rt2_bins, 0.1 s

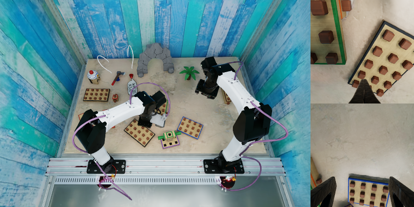R 345 -213 160, 17 6 -98, -37 -92 -12, 56. L 212 95 96, 7 7 -99, -98 21 -5, 0. Camera -152 25 943, 49 2 -87, 0 -100 -2

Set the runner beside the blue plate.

0 134 122 128 127 126 130 100 128 128 128 128 128 128 255
